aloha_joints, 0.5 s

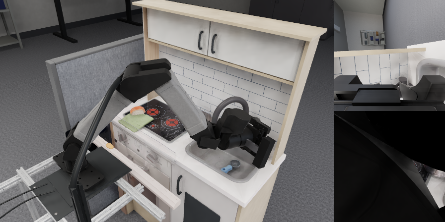R joints -46 133 77 39 -30 80, 486 -330 155, 94 -25 -25, -25 5 -97, 58. Camera -245 -619 682, 61 58 -54, 69 -73 0
[-0.808, 2.316, 1.342, 0.679, -0.529, 1.402, 0.78]

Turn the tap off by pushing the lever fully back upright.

[-0.774, 2.341, 1.376, 0.716, -0.499, 1.423, 0.79]
